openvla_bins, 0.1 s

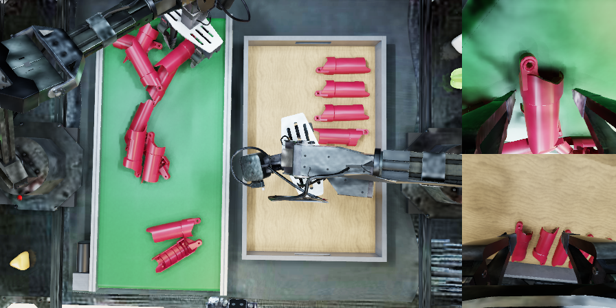R 150 -3 764, 19 -6 98, -23 -97 -2, 58. L -108 -225 843, -19 33 93, 73 68 -9, 57. Camera 885, -3 -3 -100

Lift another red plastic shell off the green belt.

120 127 125 131 124 119 232 128 128 129 129 128 128 221
